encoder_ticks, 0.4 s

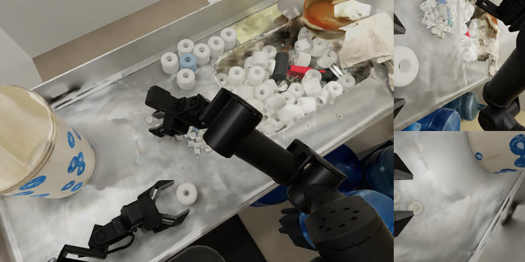R joints -12 -26 20 -126 0 74 42, 462 -111 175, 47 53 -71, 75 -66 0, 41. L joints 6 32 -35 -129 5 25 -49, 241 -65 179, -2 -94 -34, -100 2 0, 78. Camera 170 -73 880, 28 -17 -94, -52 -85 0
1911,1756,2273,617,2049,2894,2520,41,2121,2410,1646,584,2101,2335,1487,78

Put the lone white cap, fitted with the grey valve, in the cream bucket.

1915,1757,2273,628,2049,2882,2520,40,2120,2399,1633,604,2090,2322,1495,78
